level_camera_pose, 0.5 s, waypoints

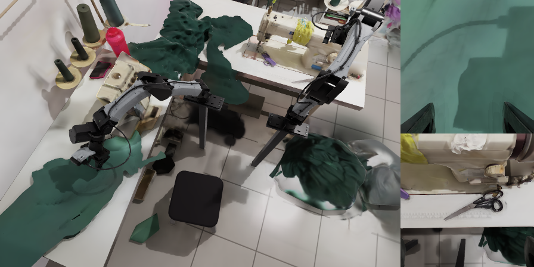R 585 740 719, 16 87 46, 94 1 -34, 98. L -468 959 243, -33 72 -62, -88 2 48, 58. Camera 1060, 0 93 38, 100 0 0
R646685430516587546594501466098 L383740311467572438412502548058

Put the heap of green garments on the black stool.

L380749305466573440414502550057
